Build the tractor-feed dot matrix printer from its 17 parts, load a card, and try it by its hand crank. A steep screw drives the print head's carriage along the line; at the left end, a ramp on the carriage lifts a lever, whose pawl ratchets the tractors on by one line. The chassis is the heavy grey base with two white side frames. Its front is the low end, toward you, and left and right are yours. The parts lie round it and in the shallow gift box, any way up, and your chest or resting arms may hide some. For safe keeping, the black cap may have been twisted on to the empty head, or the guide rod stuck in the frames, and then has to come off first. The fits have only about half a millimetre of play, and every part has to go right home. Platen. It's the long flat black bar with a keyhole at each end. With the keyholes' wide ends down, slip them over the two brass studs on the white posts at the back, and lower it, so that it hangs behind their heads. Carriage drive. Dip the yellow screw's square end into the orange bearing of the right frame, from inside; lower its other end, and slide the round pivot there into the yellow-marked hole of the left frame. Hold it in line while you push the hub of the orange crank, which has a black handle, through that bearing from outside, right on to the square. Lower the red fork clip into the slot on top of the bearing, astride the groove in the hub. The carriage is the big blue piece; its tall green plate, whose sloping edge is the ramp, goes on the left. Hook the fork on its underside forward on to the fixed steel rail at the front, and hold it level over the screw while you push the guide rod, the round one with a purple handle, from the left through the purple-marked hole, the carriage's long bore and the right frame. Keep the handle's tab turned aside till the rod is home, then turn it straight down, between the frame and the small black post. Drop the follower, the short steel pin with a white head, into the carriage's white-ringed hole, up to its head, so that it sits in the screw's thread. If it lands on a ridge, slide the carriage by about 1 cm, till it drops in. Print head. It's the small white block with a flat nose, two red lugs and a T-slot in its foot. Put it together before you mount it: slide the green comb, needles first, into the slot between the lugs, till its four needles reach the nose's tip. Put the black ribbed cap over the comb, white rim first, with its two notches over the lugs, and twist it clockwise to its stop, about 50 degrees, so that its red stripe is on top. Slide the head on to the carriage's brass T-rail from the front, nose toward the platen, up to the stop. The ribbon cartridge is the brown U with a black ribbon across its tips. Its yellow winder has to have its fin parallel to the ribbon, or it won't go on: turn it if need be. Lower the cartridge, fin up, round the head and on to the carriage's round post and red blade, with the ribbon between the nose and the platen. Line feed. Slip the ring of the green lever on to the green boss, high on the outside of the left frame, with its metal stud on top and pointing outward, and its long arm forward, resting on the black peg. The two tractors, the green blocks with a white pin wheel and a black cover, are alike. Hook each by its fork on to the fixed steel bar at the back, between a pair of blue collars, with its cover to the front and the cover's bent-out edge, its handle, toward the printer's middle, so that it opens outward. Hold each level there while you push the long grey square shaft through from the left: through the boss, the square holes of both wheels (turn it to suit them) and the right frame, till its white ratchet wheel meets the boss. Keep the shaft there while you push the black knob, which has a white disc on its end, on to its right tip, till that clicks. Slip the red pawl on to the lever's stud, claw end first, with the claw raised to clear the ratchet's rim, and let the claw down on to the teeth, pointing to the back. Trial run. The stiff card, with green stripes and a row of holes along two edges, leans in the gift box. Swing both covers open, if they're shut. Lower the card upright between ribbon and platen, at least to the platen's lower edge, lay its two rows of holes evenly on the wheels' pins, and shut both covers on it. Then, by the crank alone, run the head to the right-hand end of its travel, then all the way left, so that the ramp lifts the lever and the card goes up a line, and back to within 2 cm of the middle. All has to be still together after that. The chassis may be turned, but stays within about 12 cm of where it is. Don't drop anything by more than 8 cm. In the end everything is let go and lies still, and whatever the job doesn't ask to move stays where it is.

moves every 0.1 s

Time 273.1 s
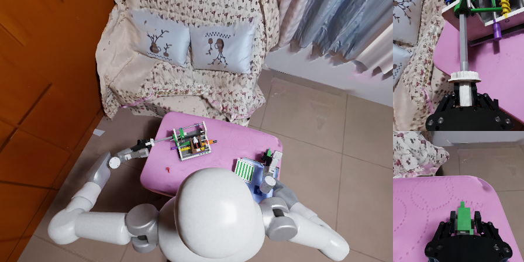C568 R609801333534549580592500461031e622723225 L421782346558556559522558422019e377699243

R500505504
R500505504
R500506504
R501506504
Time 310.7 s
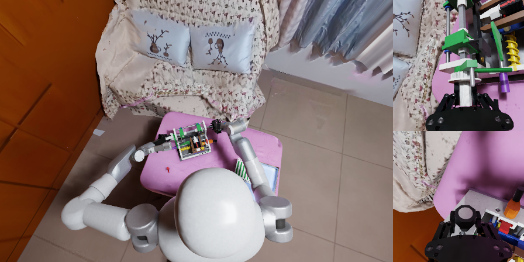C568 R519782373463585538523548416032e574749276 L451782355558556559522559422019e381708253

R495498501490500497490e512481529
R493499500
R494500499
R492500498
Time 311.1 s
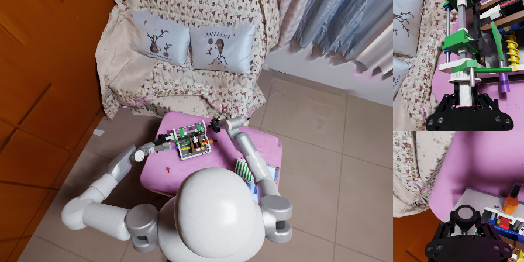C568 R518782373465588533525543413032e576744283 L451782355558556559522559422019e381708253

R500500500
R500500500500500500490
hold
hold
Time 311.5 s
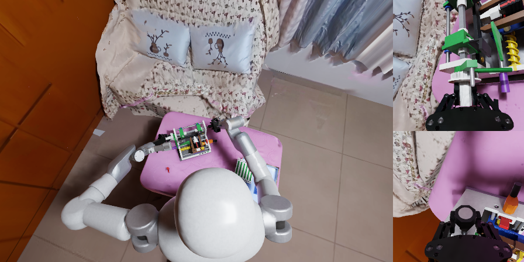C568 R518782373465588533525543413032e577744283 L451782355558556559522559422019e381708253

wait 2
R501500500
R502500500
R502500501507500502490
R501500501514500505490e524507479
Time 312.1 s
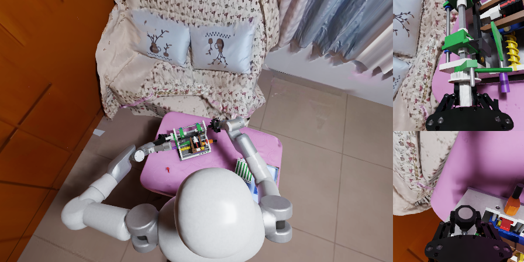C568 R518782373463585539524549416032e578745281 L451782355558556559522559422019e381708253

R501500500517500506490e527508472
R500500500500500500490
R500500500500500500490
R499498502504500501490
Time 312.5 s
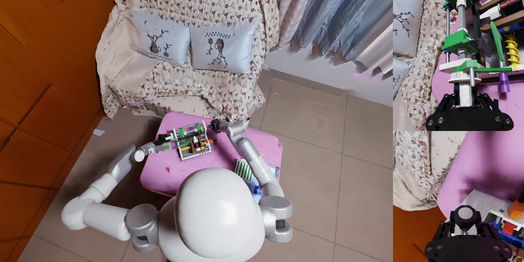C568 R518781374462581544523555420032e582746277 L451782355558556559522559422019e381708253

R500500500503500501490
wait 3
R502499501
R503500501
R502499501506499502490
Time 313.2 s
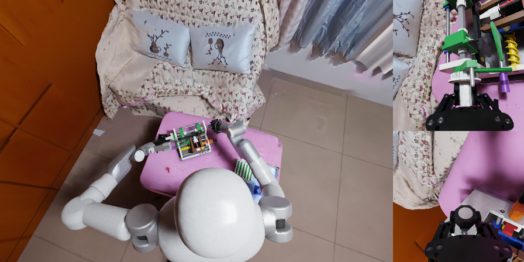C568 R518781374460578548522559422032e584747275 L451782355558556559522559422019e381708253

R502499501513499504490
R502500500515499505490
R502500499515500505490
R499500498509500503490
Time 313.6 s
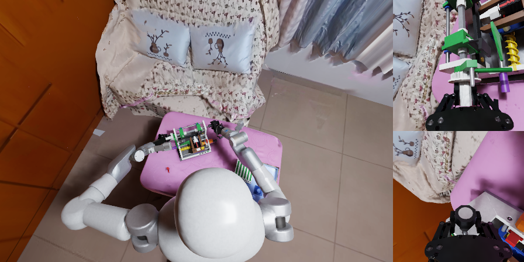C568 R518781374455565561519574435032e587749266 L451782355558556559522559422019e381708253

R496501497
R495500498
R494500498
R494500498
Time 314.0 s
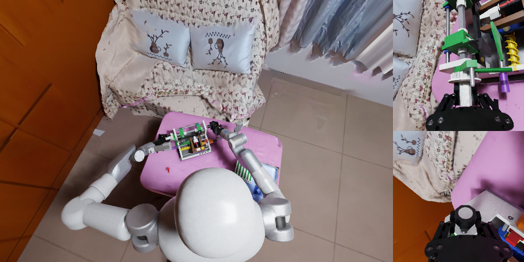C568 R516781373455564562519575436032e587750265 L451782355558556559522559422019e381708253

R494499498
R494499498
R494500498
R493500498
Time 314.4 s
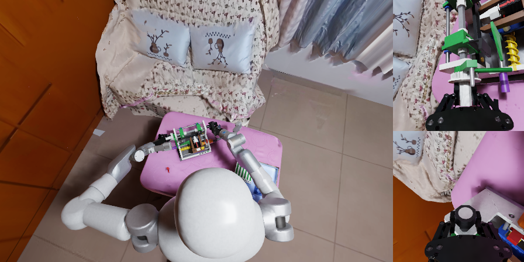C568 R515781373456564562519575436032e586750265 L451782355558556559522559422019e381708253

R494499498
R497499500
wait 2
R498500500 L501500500
R498500500 L502500501
L502500501
L502500501
R498500499 L502500500
R498500499 L502500500
R498500499 L502500500
R498500499 L502500500
L502500500
R498500499 L502500500
R499500500 L502500500
L502500500
L502500500
R500500500 L502500500
R500500500500500500514 L502500500
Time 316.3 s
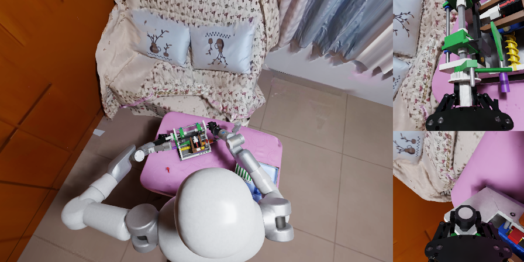C568 R513781373455564562519575436032e585750265 L451782355558556559522559422019e381708253

R500500500500500500513 L502500500
R500500500500500500511 L502500500
L502500500
L502500500
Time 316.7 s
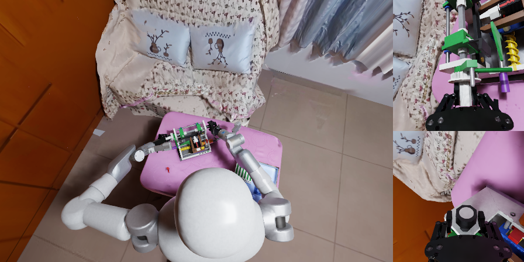C568 R513781373455564562519575436043e585750265 L451782355558556559522559422019e381708253

L502500500
L502500500
L502500500
L502500500
L502500500
L502500500
L502500500
L502500500
L502500500
L502500500
R504500501
R509500503 L501500500
R515500505
R516500505
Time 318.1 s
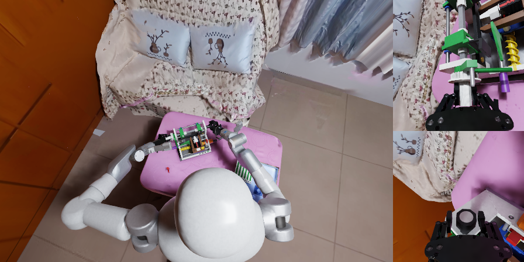C568 R517781374455564562519575436043e587750265 L451782355558556559522559422019e381708253

R515500505
R512500504 L500500500
R510500503 L500500500500500500514
R509500502 L500500500500500500513
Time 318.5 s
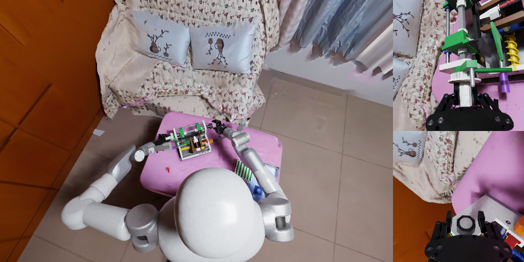C568 R521781375455564562519575436043e589749265 L452782355558557558522558422024e381708253

R509501502 L500500500500500500511
R509501503 L499499502
R508500503 L499498502
R506500502 L498498502
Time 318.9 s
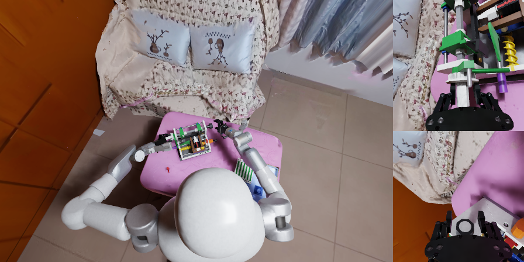C568 R523781376455564562519575436043e590749265 L452783354558557558522558422030e381708254

R503500501e497502498 L498498502
Re496502498 L498498502
L498498502
L498498502
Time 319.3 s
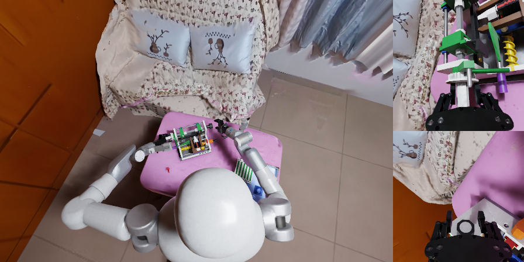C568 R524781376455564562519575436043e590749264 L452783354558557558522558422030e381708253

L498498502
L498498502
L498498502
R503498499502498497526 L492498500
R506496499504496493526 L486498498
R509494497506493488518 L474500494500500501500
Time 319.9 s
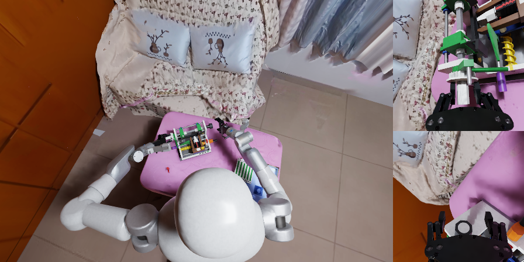C568 R526781375458565563527575440067e592748264 L451782353560556557521558422030e381707252

R510492497507491486500 L463503490499501502500
R511490497508491485500 L466507485497505505492
R512490496508491484500 L475509482495509508492
R512490495508491484500 L484512479493512510494
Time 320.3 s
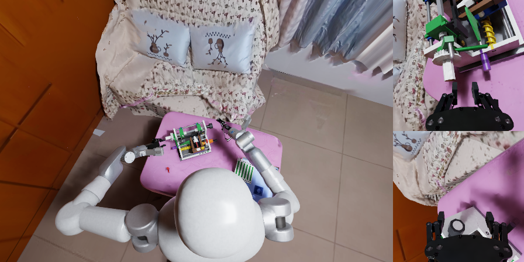C568 R530778374463567564547573451069e597745265 L443784347562561549510556417024e379704249

R512490496508491485500 L490506484494512509500
R512491496508490485500 L494505486494513508500
R513491495508490484500 L497506488494514508500
R514490495508491485500 L499506489494514508500
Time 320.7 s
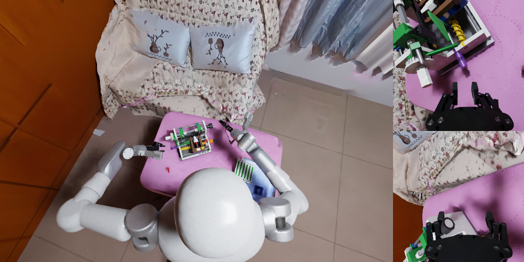C568 R536774372471568568571563468069e605740265 L442788337562574525482545413023e380704253

R513489494508491485500e514490496 L500505490495514507500
R514489494508491485500e514490495 L500505491495514507500
R513490493508491485500 L500506491494514507500
R515490492508490484500 L501505491494514507500
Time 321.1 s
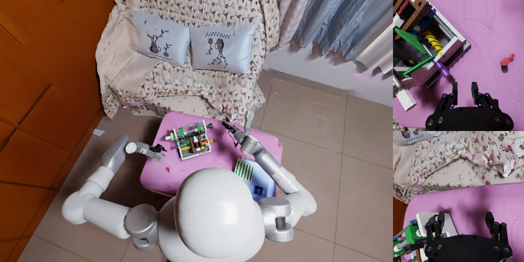C568 R542770370477566572587547485069e611735264 L444790331558581504458534416023e383705260

R514490491507490485500 L500505491494514507500
R515489492507491485500 L500504491494515506500
R514489492508490485500 L499504491494515506500
R514489491508490485500 L499504491495514506500
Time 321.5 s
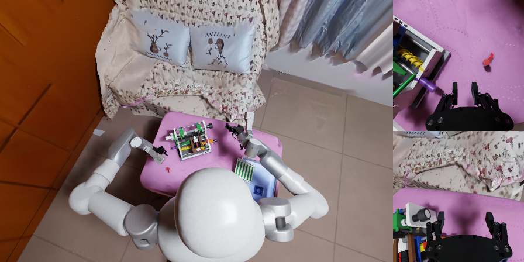C568 R548765367481562576596528501069e618728262 L444792325549586483436522426023e387707267

R516490490507491484500 L500504490495514507500
R514490490506491485500 L499504490494514507500
R511491492505492488500 L500502493495512505500
R509494494504494491500 L499502496497508504500e507488517
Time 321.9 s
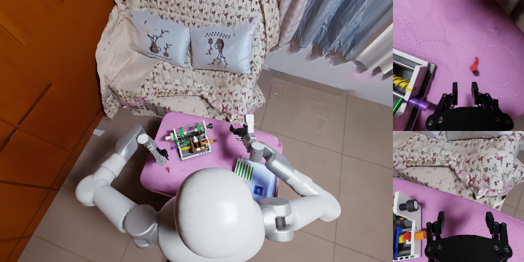C568 R554761364485559579599508513069e624720259 L445794320537587468421511440023e391707274

R507496495503496493500 L498502495497507504500e506485516
R505497495502496494500 L495500496497508504500
R503497495502496496500 L497500497498507503500
R503498496502497496500 L498501497498505503500
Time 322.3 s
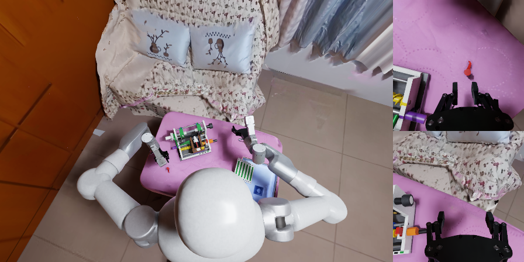C568 R556759363485557581598500518069e626716258 L445795317529587461414506449023e393705279

R501499497e501500497 L498501496498506504500e507487514
R499500498 L498501496498506504500e508484516
L496499500499504503500
L497499502
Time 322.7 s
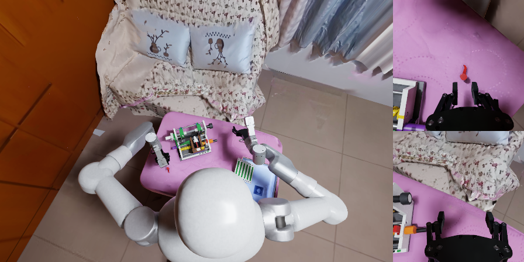C568 R557759362486557581598498519069e627716257 L445795314522587455410501457023e396701284

L497500502
L497500502
L497500503
L497500503
L497500502
L498500502
L498500502
L497500502
L497500502
L497500503
L497500503
L497500502
L498500502
L498500502
L497500502
L497500502
L497500503
L497500503
L497500502
L498500502
L498500502
L497500502
L497500502
L497500502
L498506501
L499512499
L500520495499498501500
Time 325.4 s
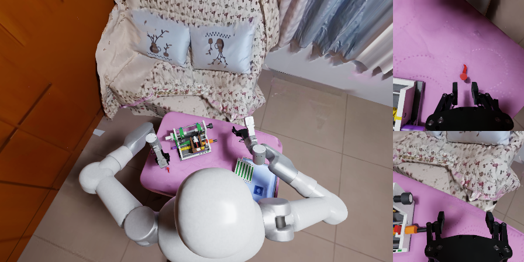C568 R556759362485557581598498519069e627716257 L445797315522587456410501457023e397701284

L501521494e506498508
L501517495e506493509
L498512499
L499510500
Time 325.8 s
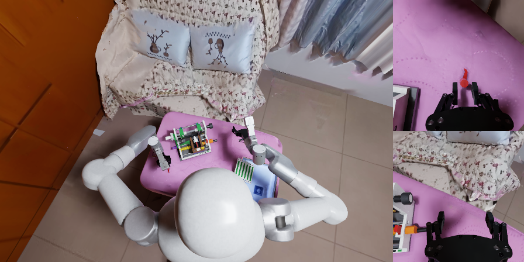C568 R556759362485557581598498519069e627716257 L446804312522587455410500456023e399701287

L500510498
L500509497e504495505
L500508498e504492506
L498505501
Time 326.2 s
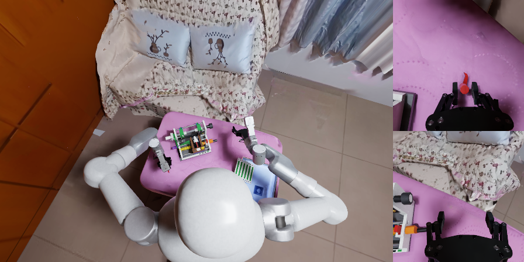C568 R556759362485557581598498519069e627716257 L447808311522587455410500456023e401701289

L499506501
L499507500
L499506499
L499503500
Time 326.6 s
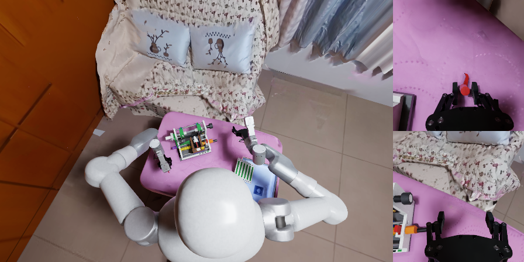C568 R556759362485557581598498519069e627716257 L447809311522587455410500456023e402701289

Le501495502
L499501501501498500477e501495502
L498500503501499501477
L498499502501499501487
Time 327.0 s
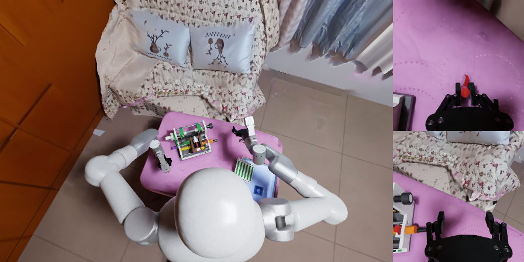C568 R556759362485557581598498519069e627716257 L447810310522587455410500456014e402700290

L498500502500499500487
L498500502500499500487
L498501502
hold
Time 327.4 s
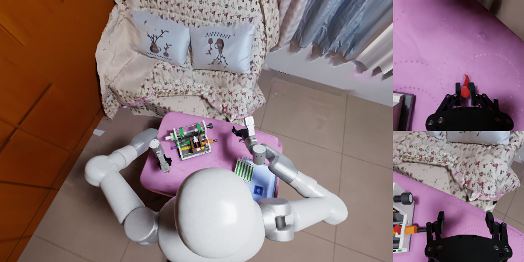C568 R556759362485557581598498519069e627716257 L447810311522587456411500455014e402700289

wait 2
L499491501
L499482501
L502476503500496499490
L504476504499492497490
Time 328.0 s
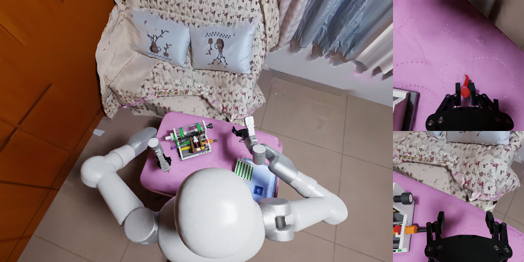C568 R556759362485557581598498519069e627716257 L447803310524586455412500452014e400697288

L506482505497488496490
L507489506495484495490e497493498
L507493506495483494490e498496498
L505494506495483495490
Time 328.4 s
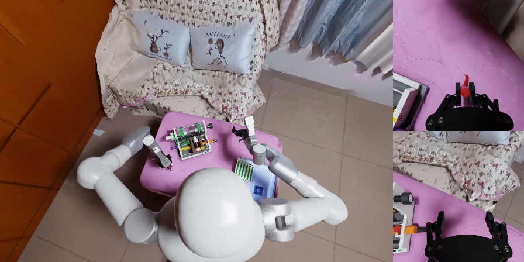C568 R556759362485557581598498519069e627716257 L451798312541580456425502434014e398695287

L506493506494483495490
L506494504493483494490
L507494505494483494490
L506495505494483494490
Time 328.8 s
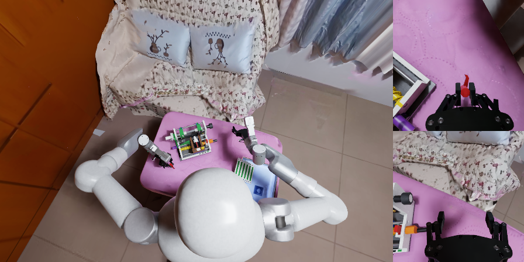C568 R556759362485557581598498519069e627716257 L455795313558572461444500417014e395696284

L506494506493483494490
L505494506493483494490
L504494506493484493490
L504493506493484493490
